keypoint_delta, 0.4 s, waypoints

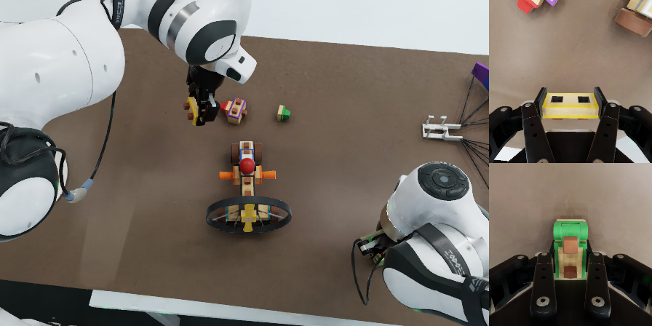R 291 845 255, 1 100 0, 94 0 34, 32. L -121 747 563, -30 95 -11, 36 0 -93, 64. Camera 859, -1 87 49, 100 1 0

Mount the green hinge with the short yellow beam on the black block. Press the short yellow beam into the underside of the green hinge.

R500500500530499511470500489 L516483489470490522469475424
